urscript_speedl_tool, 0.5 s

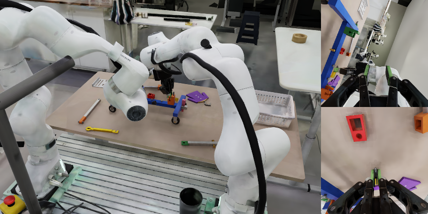R 51 800 1306, 23 97 -12, 47 0 88, 6. L -122 611 1159, -12 11 99, -32 -94 6, 40. Camera 829, 0 55 83, 100 0 0

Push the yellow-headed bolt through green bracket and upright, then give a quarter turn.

speedl(in_tool([0.005, -0.029, -0.088, 0.18, 0.12, 0.65]), a=5) # right
rq_move(254) # right
speedl(in_tool([-0.096, -0.025, 0.064, 0.00, 0.00, 0.00]), a=5) # left
rq_move(134) # left
